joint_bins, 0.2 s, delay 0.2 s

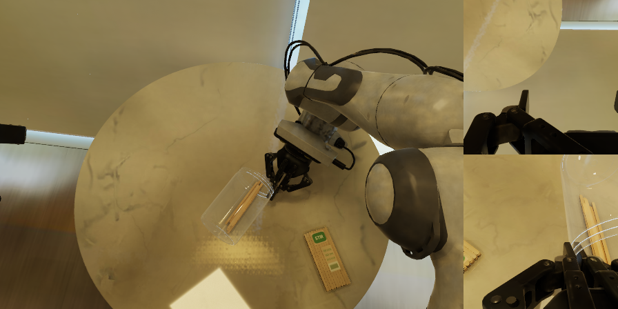R joints 2 42 9 -102 25 99 26, 438 -99 48, -68 40 -61, 51 86 0, 6. L joints 2 -63 8 -161 4 126 5, 349 366 399, 46 0 -89, 0 100 0, 88. Camera 70 -48 969, 45 6 -89, 13 -99 0

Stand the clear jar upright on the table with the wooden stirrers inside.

128 123 128 127 128 125 129 0 128 128 128 128 128 128 128 255
